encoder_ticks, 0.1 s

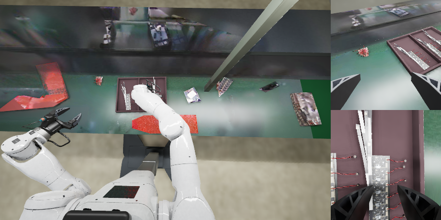R joints -20 -93 -27 -39 146 33 -60, 512 -50 41, 21 -28 -94, 3 -96 29, 39. L joints 103 -72 -140 -113 16 37 -82, 362 416 240, 75 -30 -60, -38 -92 -2, 90. Camera 237 -129 938, 21 1 -98, 2 -100 0
1824,985,1745,1599,3714,2429,1369,39,3225,1225,452,763,2229,2465,1116,90

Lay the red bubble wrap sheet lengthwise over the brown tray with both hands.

1843,999,1754,1558,3728,2419,1345,40,3225,1225,452,763,2229,2465,1116,90
